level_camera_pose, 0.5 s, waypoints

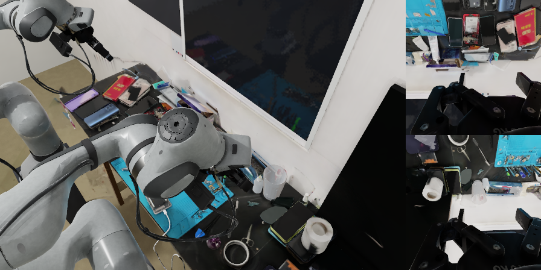R 83 663 442, 36 88 31, -62 -2 78, 88. L -374 670 991, 36 89 28, -62 1 78, 87. Camera 1057, 0 76 65, 100 0 0
R521666360536588531438498578088 L407668498536589528438501578087

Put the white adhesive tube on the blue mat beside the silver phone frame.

R517672372532590530433499574082 L407668498536589528438501578088
